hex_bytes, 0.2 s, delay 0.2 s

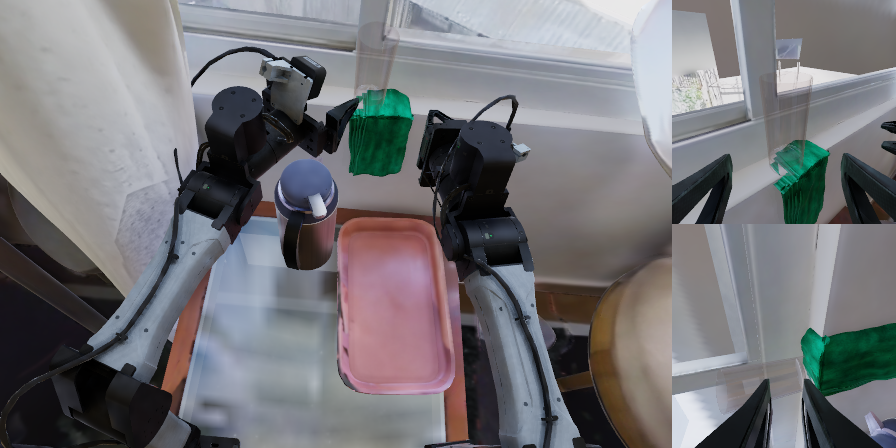R 177 509 457, -7 25 97, -2 97 -25, 24. L 16 476 482, 64 2 77, 77 0 -64, 78. Camera 922, 5 88 48, 100 -5 0

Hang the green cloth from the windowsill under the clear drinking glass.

done
